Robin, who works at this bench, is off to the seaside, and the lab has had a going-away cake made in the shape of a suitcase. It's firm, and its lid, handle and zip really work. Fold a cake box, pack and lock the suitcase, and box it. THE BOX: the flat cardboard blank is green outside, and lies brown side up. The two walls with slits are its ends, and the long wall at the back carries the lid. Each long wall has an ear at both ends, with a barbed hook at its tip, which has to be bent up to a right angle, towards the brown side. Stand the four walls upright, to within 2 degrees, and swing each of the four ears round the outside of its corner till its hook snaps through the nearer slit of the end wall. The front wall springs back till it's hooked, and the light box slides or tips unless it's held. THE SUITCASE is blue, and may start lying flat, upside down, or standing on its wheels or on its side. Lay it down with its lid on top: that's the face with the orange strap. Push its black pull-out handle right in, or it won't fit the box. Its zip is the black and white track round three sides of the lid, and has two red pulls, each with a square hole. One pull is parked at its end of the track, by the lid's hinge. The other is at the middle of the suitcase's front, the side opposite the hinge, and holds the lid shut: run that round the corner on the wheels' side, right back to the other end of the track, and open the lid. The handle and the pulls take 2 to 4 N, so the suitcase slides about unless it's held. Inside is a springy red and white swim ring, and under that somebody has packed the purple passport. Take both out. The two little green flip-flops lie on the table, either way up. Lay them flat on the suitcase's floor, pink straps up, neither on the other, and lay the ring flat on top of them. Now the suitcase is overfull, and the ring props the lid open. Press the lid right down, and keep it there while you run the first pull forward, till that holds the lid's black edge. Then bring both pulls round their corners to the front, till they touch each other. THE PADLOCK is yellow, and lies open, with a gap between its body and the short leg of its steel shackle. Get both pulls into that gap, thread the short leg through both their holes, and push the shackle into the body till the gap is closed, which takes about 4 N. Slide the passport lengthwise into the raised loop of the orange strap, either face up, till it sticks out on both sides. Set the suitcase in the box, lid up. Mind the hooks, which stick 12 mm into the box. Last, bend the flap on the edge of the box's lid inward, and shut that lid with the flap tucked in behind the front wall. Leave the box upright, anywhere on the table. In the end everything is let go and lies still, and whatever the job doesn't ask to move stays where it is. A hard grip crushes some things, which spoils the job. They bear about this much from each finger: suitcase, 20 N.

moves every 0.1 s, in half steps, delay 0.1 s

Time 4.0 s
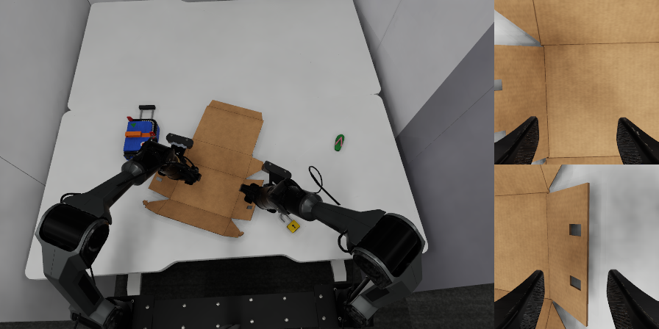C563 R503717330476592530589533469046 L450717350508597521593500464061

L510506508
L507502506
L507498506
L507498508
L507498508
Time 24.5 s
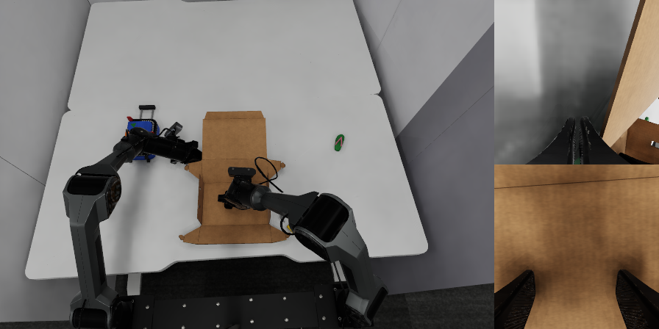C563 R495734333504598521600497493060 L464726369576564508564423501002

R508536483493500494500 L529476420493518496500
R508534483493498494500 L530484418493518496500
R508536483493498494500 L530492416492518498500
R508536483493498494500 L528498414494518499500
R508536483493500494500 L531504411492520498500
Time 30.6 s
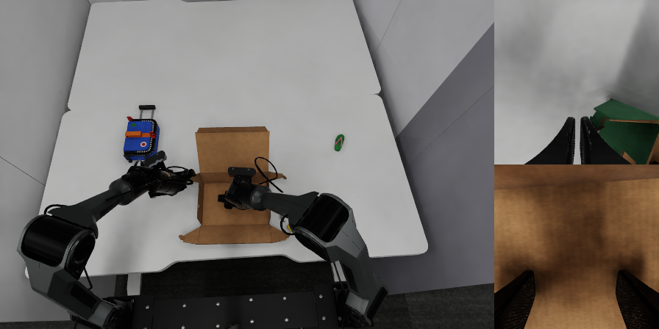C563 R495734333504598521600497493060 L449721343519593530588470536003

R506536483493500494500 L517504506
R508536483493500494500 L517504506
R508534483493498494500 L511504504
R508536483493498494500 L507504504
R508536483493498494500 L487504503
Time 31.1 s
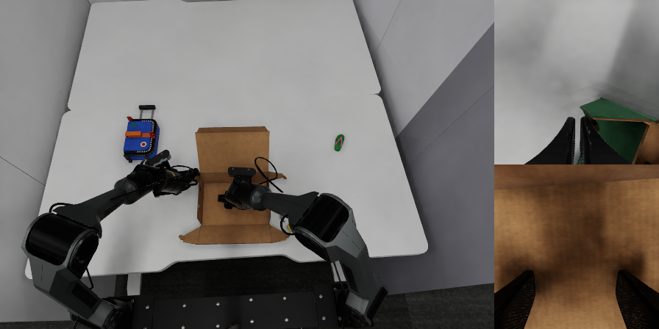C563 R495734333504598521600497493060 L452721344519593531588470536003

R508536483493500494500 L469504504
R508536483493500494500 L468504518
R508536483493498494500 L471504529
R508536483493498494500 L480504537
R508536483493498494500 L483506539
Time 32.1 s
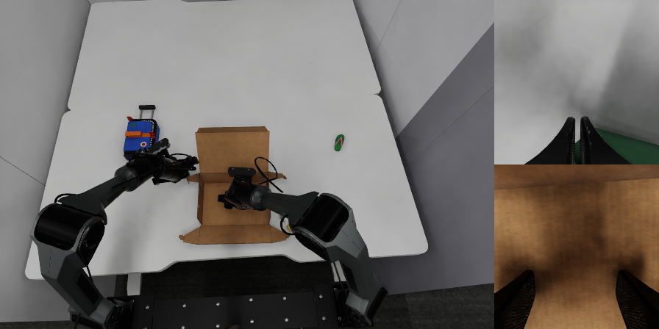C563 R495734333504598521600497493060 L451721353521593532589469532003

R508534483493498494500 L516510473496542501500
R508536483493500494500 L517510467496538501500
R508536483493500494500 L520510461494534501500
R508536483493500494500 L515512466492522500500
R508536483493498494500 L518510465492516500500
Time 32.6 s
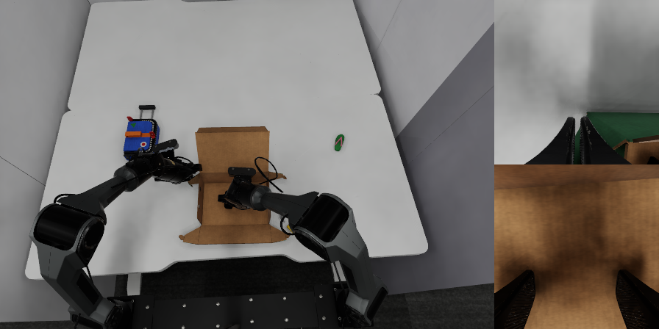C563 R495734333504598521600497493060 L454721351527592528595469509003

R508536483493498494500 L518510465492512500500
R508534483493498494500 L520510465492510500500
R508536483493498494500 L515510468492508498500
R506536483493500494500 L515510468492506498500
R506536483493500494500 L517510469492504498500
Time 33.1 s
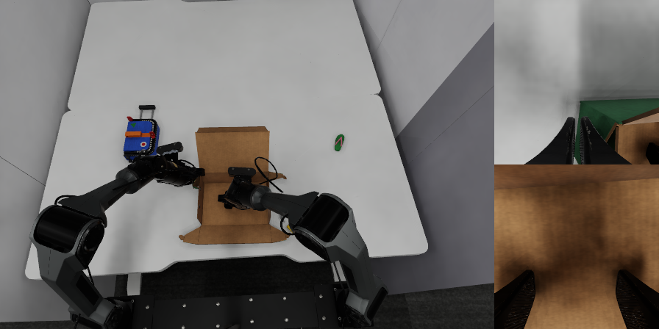C563 R495734333504598521600497493060 L456721348529592526595470502003

R508534483493500494500 L519510469492502498500
R508536483493498494500 L516508473492502498500
R508536483493498494500 L513508478494500499500
R508536483493498494500 L508506483
R508536483493500494500 L507506485
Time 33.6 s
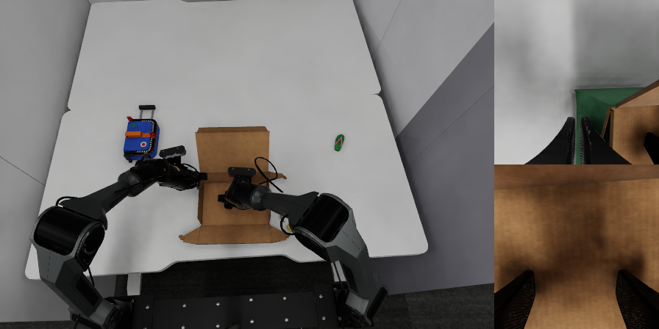C563 R495734333504598521600497493060 L458721345529593524595470501003

R508536483493500494500 L507506485
R508536483493500494500 L509506488
R508536483493498494500 L507504487
R508536483493498494500 L506504489
R508536483493498494500 L506504491
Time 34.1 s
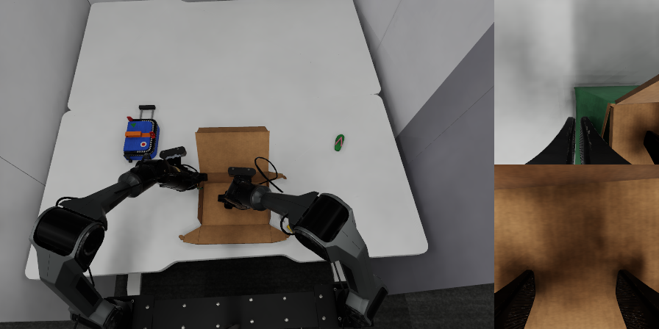C563 R495734333504598521600497493060 L458722344529593524595470501002

R508536483493500494500 L505502495
R508536483493500494500 L505500497
R508534483493498494500 L504500499
R508536483493498494500
R508536483493498494500
R508536483493500494500
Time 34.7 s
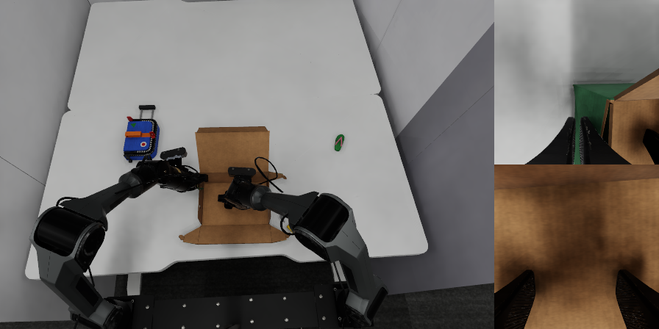C563 R495734333504598521600497493060 L459722344529593523595470501002

R508534483493500494500 L506500499
R508534483493500494500 L511500498
R508536483493498494500 L508500500
R508536483493498494500 L515500499
R508536483493498494500 L518500500
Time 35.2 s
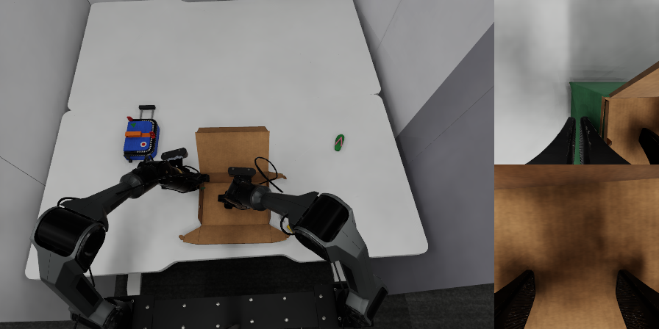C563 R495734333504598521600497493060 L460722343530593523595469504002

R508536483493500494500 L523500499
R508536483493500494500 L523500497
R506536483493498494500 L521500496500506500500
R506536483493498494500 L490500500500506500500
R508534483493498494500 L460500504502506500500
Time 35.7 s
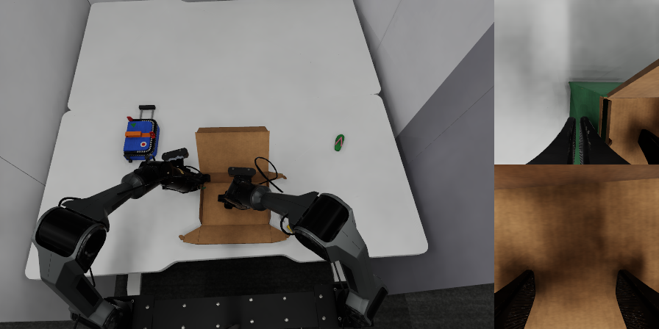C563 R495734333504598521600497493060 L460722343529593523595470504002

R508534483493500494500 L459466501
R508536483493500494500 L457432501
R508536483493500494500 L465432480508512510500
R508536483493498494500 L469448463515524517500
R508536483493498494500 L473474443519534525500
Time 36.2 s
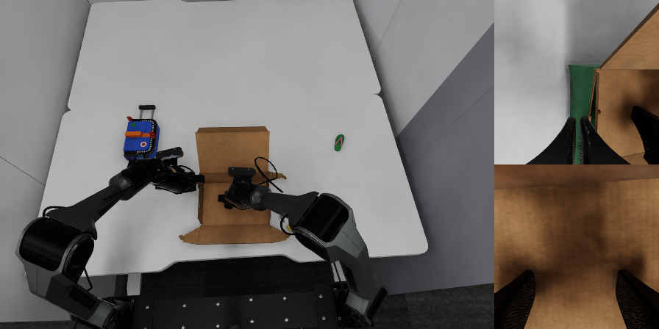C563 R495734333504598521600497493060 L458715339531593519595468501002

R508536483493498494500 L474490429519538527500
R508534483493500494500 L477496456516526520500
R508536483493500494500 L477494462519526518500
R508536483493500494500 L481492457522530521500
R508534483493498494500 L482492470519524516500
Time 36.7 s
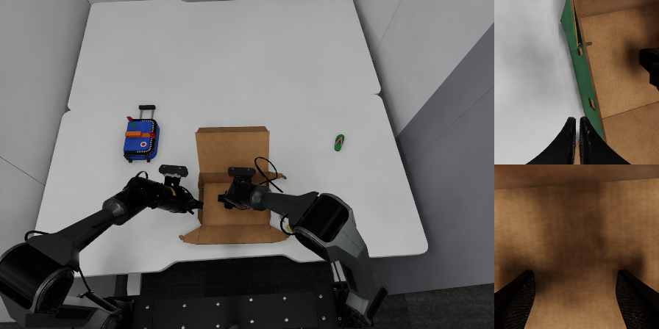C563 R495734333504598521600497493060 L456712323523595520595482475002

R508536483493498494500 L482494468519526516500
R508536483493498494500 L484492462521530519500
R508536483493500494500 L488494461523538519540
R508536483493500494500 L492496470523540519540
R508536483493500494500 L499498485521542517528
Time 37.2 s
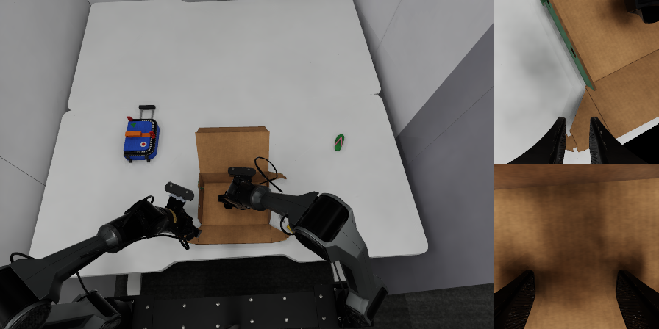C563 R495734333504598521600497493060 L455712310516596523588497452027

R508536483493498494500 L504498499522544513509
R508536483493498494500 L507498506522546513500
R508536483493498494500 L509500508522548513500
R508536483493500494500 L509500508520548512500
R508534483493500494500 L509500508520550510500
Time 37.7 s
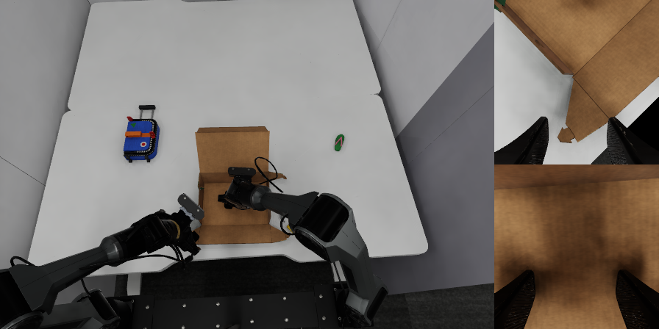C563 R495734333504598521600497493060 L457713305515595527569509428045

R508536483493498494500 L510500508520550512500
R508536483493498494500 L510502508520550512500
R508536483493498494500 L513502507520550512500
R506536483493500494500 L513504507520550512500
R506536483493500494500 L513504505520550512500
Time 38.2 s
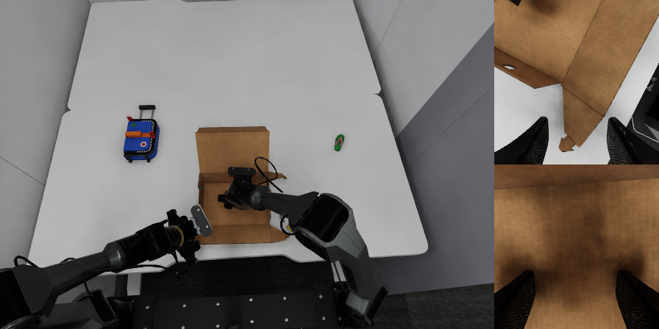C563 R495734333504598521600497493060 L460713303517594529540521411045

R508534483493500494500 L511506504518548512500
R508536483493498494500 L511506504518550512500
R508536483493498494500 L513506505518550512500
R508536483493498494500 L513506505517550514500
R508534483493500494500 L515506505517550514500
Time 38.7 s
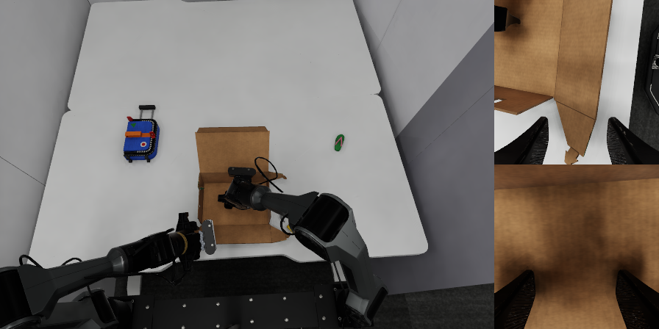C563 R495734333504598521600497493060 L463715301519593531507530405045

R508536483493500494500 L513506505516546512500
R508536483493500494500 L513506505516544512500
R508536483493498494500 L509504506514536509500
R508536483493498494500 L511504506514536509500
R508536483493498494500 L511504504512538509500
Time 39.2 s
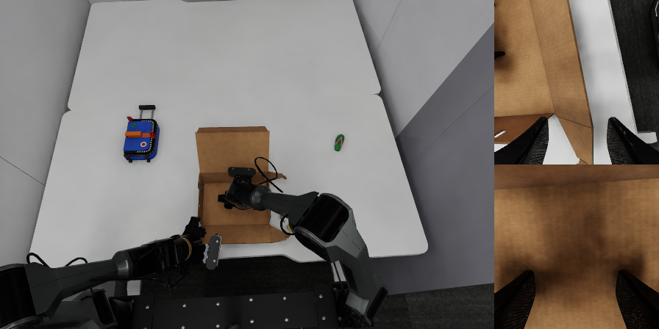C563 R495734333504598521600497493060 L466716299521592532480536409045

R508536483493500494500 L509504506513534507500
R508536483493500494500 L506502509509522504500
R508536483493500494500 L503502513506512501500
R508536483493498494500 L501500515506506499500
R508536483493498494500 L501500515504504499500
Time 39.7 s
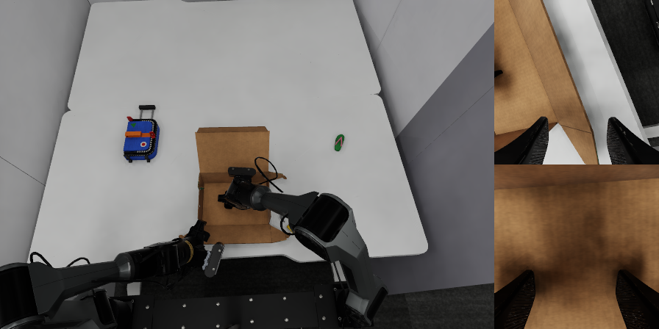C563 R495734333504598521600497493060 L467716298522592532463538415045

R508536483493498494500 L501500515
R508536483493500494500 L499500512
R508536483493500494500 L498500508
R508536483493498494500 L499500506
R508536483493498494500
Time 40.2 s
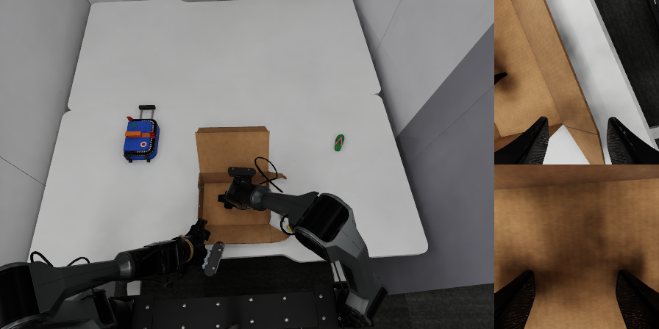C563 R495734333504598521600497493060 L468716299523591533462540417045

R508536483493498494500
R508534483493500494500
R506536483493500494500
R508536483493500494500 L506524509
R508536483493498494500 L512548519502502500500
R508536483493498494500 L515552528498502498500
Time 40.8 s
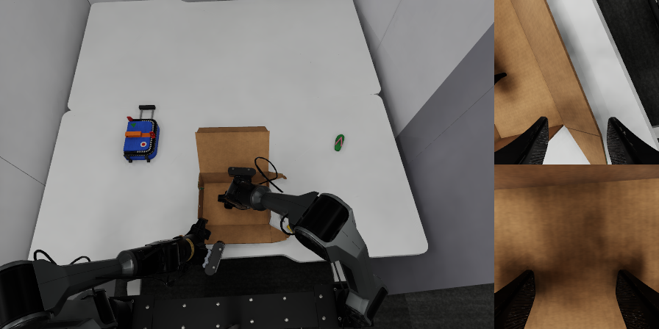C563 R495734333504598521600497493060 L468719301523591533461540417045

R508536483493498494500 L516542530497500493500
R508536483493500494500 L511510535494500489500
R508536483493500494500 L510482541492500482500
R508536483493498494500 L510468541488494479484
R508536483493498494500 L511464537483488476484
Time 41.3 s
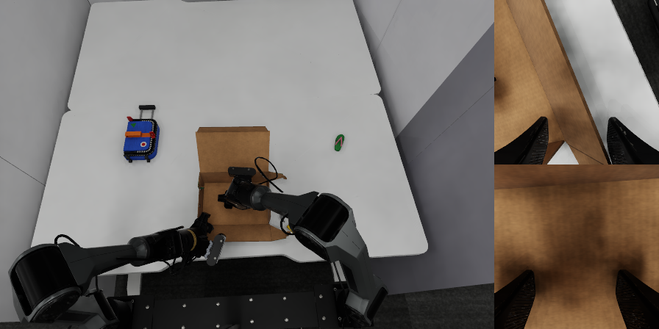C563 R495734333504598521600497493060 L468725306526592528462537415042

R508534481493498494500 L514464532478484471477
R508536481493498494500 L515468526472482469484
R508536483493498494500 L516472522470480469493
R508536483493498494500 L518476520467478471500
R508534483493498494500 L520482521466476476500
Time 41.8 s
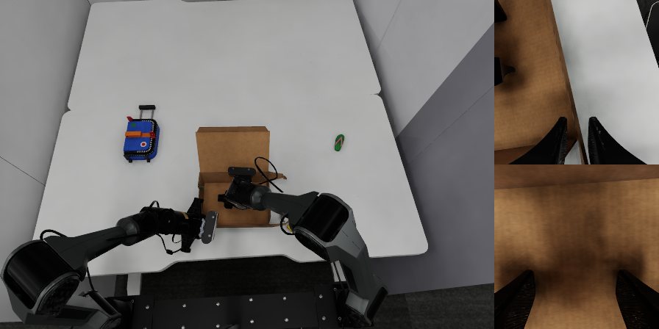C563 R495734333504598521600497493060 L469721311539591516478526406015

R508536481493498494500 L522484521466476478500
R508536483493498494500 L522484523465474480500
R508536483493498494500 L522486523465472480500
R508536483493498494500 L519486516474480486500
R508536481493498494500 L517488508486488491485
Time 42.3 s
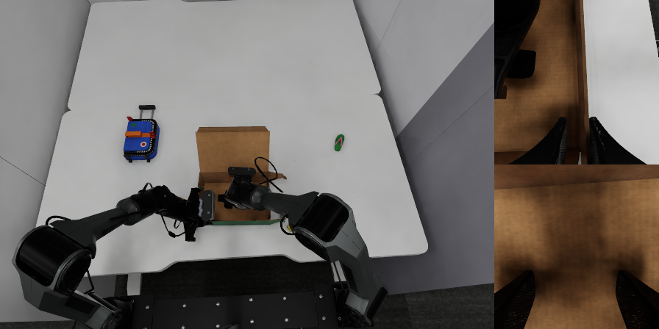C563 R495734333504598521600497493060 L471720316547588503497506400015

R508536483493498494500 L514488503493494492485
R508536483493498494500 L512488502497496493500
R508536481493498494500 L512488501
R508536481493498494500 L514488501
R508536483493498494500 L513488499
R508534483493498494500 L508494500501498496499
R508536481493498494500 L506500499500498498499
R508536481493498494500 L507500497
R508536483493498494500 L503504495498498500499
R508536483493498494500 L501510494
R508536483493498494500 L501510496
R508536483493498494500 L501508496
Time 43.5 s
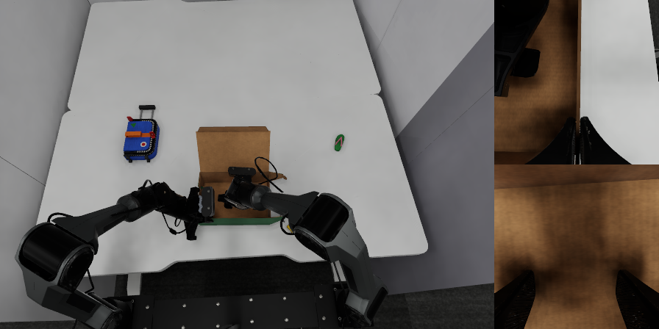C563 R495734333504598521600497492060 L471720316549587501500501400002

R508536481493498494500 L501508496
R508536481493498494500 L501508494
R508536483493498494500 L501508494
R508536483493498494500 L501508496
R508536483493498494500 L501508496
R508536483493498494500 L501508496
R508536483493498494500 L501508496
R507488485495498497500 L501508494
R506442489 L501508496
R502402492498500500500 L501508496
R494366501 L501508496
R508376510501494513500 L501508496
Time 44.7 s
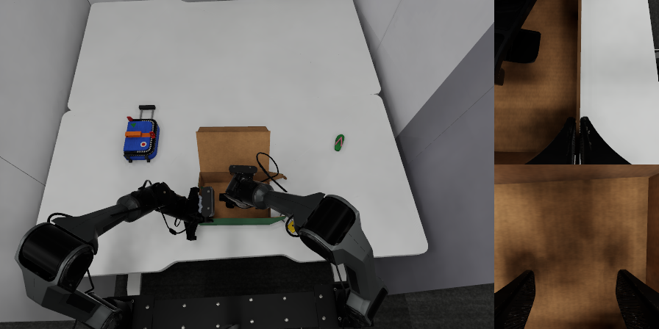C563 R497729332507598519600494493060 L471720316549587501500501400002

R531400509498484518500 L501508494
R556440508493478521500 L501508494
R572468507489474524500 L501508496
R560484507491476523500 L501508496
R555486510494474527485 L501508496
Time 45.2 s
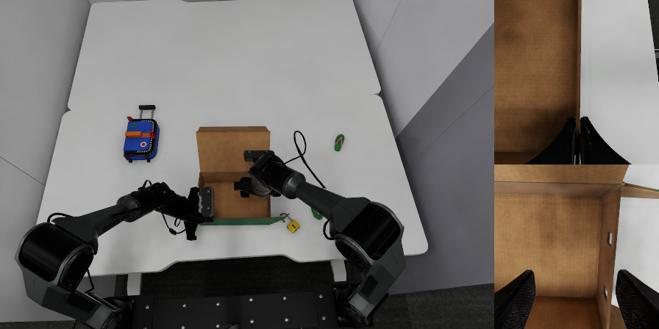C563 R506712333498599515600502502060 L471720316549587501500501400002

R551484511496474528485 L501508496
R548484512497474526493 L501508496
R526484512500482518500 L501508496
R520484510501486515500 L501508494
R521486507499488514500 L501508494
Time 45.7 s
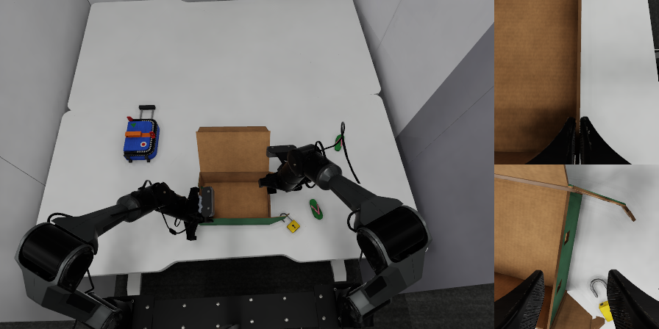C563 R519711335481598506597518517046 L471720316549587501500501400002

R523486505499488514500 L501508496
R522488503499488512500 L501508496
R516486501500490510500 L501508496
R512488501500492510500 L501508496
R510488502500494508500 L501508496
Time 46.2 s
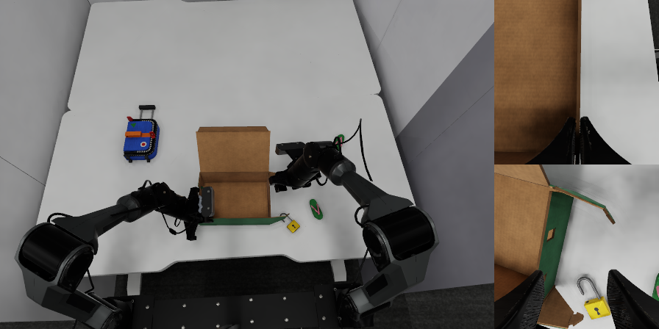C563 R524710336475597502594524523046 L471720316549587501500501400002

R510488502500494508500 L501508496
R510488502500494508500 L501508494
R505488503500494508500 L501508494
R500488502503496507500 L501508496
R493488503 L501508496
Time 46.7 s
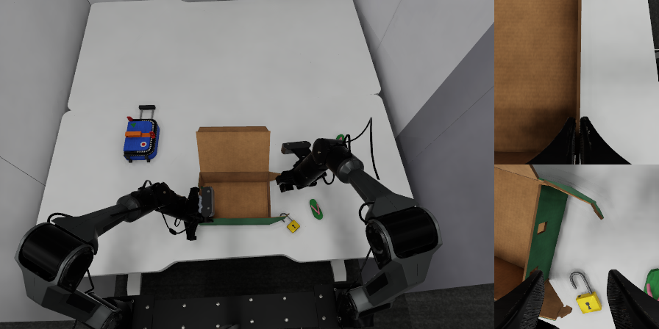C563 R527710336471596500593528526046 L471720316549587501500501400002

R493490503 L501508496
R493490503 L501508496
R493490503 L501508494
R495492503 L501508496
R497494503 L501508496
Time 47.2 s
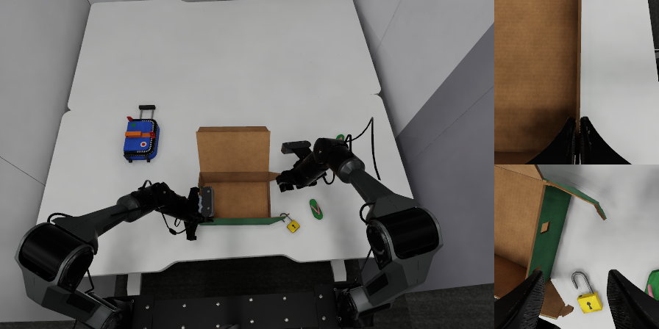C563 R527709336470595500592529527046 L471720316549587501500501400002

R497496503 L501508496
L501508496
L501508496
R505500515504514501500 L501508496
R511502527506528501500 L501508496
R515502536510540502500 L501508496
R518504543512544502500 L501508496
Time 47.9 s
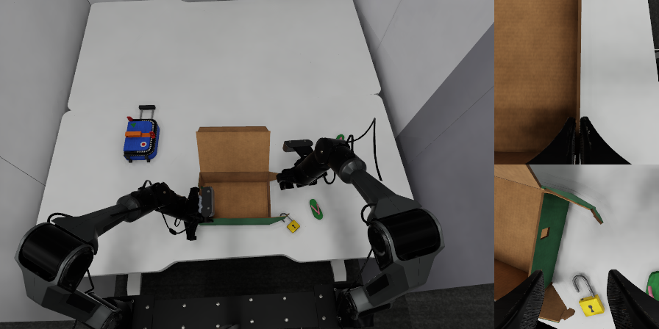C563 R527709338469595504593529521046 L471720316549587501500501400002

R517504545512544502460 L501508496
R517504545512544502460 L501508494
R518508541512544501475 L501508494
R518512539512542501495 L501508496
R515534524508532500500 L501508496
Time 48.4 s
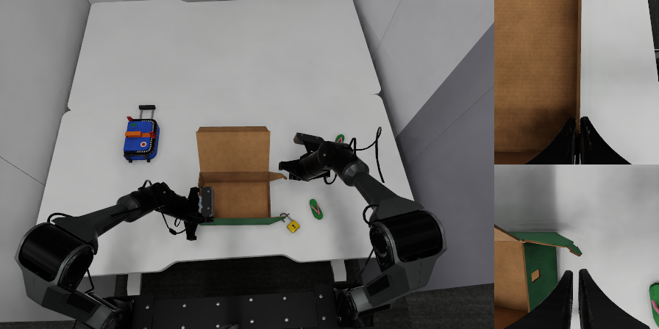C563 R530710346471594520595531494003 L471720316549587501500501400002

R508554512504520499500 L501508496
R504572501502512498500 L501508496
R501582494500510498500 L501508494
R493560496500506498500 L501508494
R484534499 L501508496
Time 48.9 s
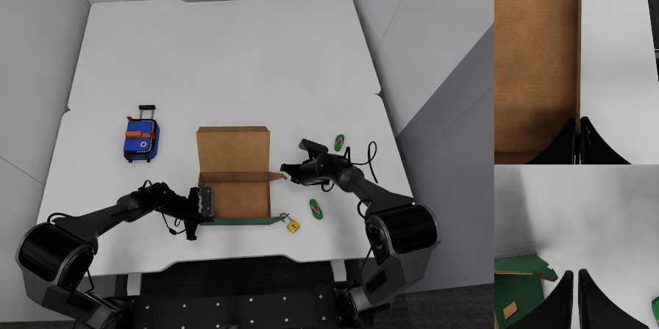C563 R532720347475593526593531481002 L471720316549587501500501400002

R477516501 L501508496
R477510501 L501508496
R477510501 L501508496
R479508504 L501508496
R480508506 L501508496
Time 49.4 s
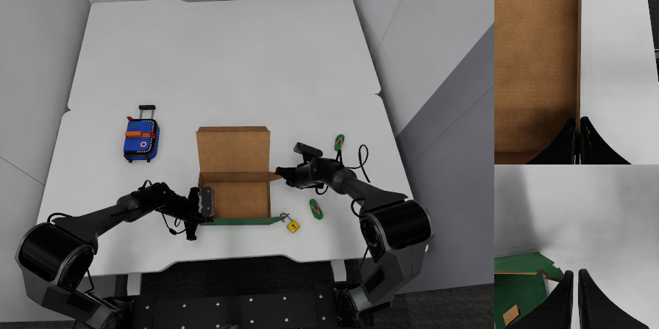C563 R529722346475593526593531480002 L471720316549587501500501400002

R480506508 L501508494
R478504508 L501508494
R476504509 L501508496
R482504508 L501508494
R488504510 L501508494
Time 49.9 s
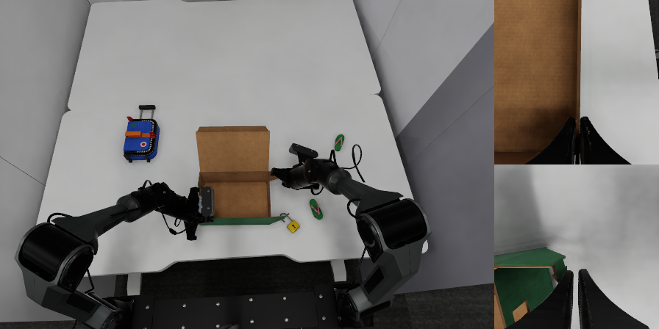C563 R526722346475593525593530480002 L471720316549587501501501400002

R506504511 L501508494
R517506514 L501508494
R521506515 L501508494
R520506512 L501508494
R511506515 L501508494
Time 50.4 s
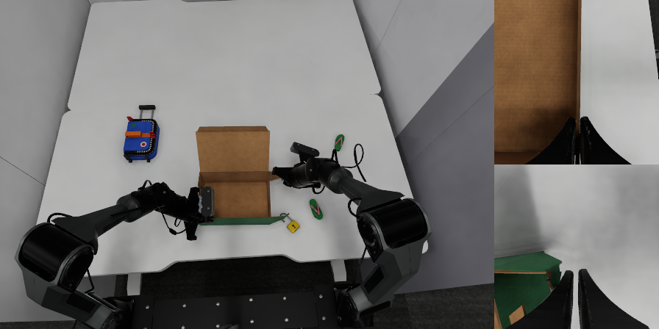C563 R527722347475593526593530481002 L471720316549587501501501400002

R504506517 L501508494
R504506521 L501508494
R502506521 L501508494
R502508519 L501508494
R501508513 L501508494
